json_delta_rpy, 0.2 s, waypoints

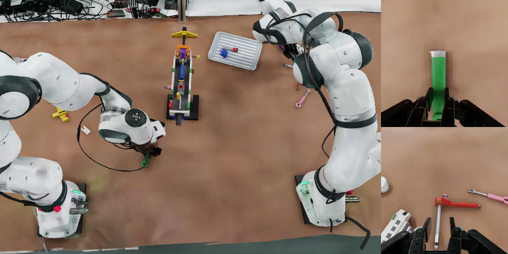R 622 -527 101, -25 -56 -79, -92 38 2, 36. L 176 182 24, 1 1 -100, -32 -95 -1, 23. Camera -271 20 1221, 43 -2 -90, -4 -100 0

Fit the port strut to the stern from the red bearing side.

{"right": {"position": {"x": 11.6, "y": 3.4, "z": -22.4}, "rotation": {"roll": 1.8, "pitch": -2.5, "yaw": -2.8}, "grip": 0.42}, "left": {"position": {"x": 3.7, "y": -10.0, "z": 1.5}, "rotation": {"roll": -0.9, "pitch": 0.1, "yaw": 0.1}, "grip": 0.00}}
